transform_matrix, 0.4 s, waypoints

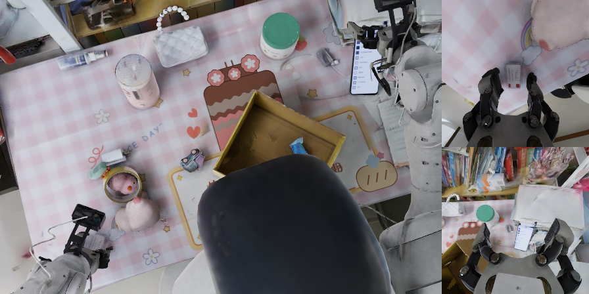R 456 -424 255, 82 -6 -57, -8 -100 -1, 120. L 213 331 15, 24 -19 -95, -61 -79 0, 52. Camera 135 40 1337, 15 -6 -99, -34 -94 0
right matrix: 0.563 -0.083 0.822 0.456 -0.056 -0.997 -0.062 -0.424 0.825 -0.011 -0.566 0.255; gripper: 0.120
left matrix: 0.753 -0.612 0.244 0.213 -0.583 -0.791 -0.186 0.331 0.306 -0.002 -0.952 0.015; gripper: 0.052

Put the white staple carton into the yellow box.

right matrix: 0.562 -0.083 0.823 0.456 -0.057 -0.996 -0.061 -0.424 0.825 -0.012 -0.565 0.255
left matrix: 0.752 -0.612 0.245 0.215 -0.584 -0.791 -0.185 0.331 0.307 -0.004 -0.952 0.015; gripper: 0.013
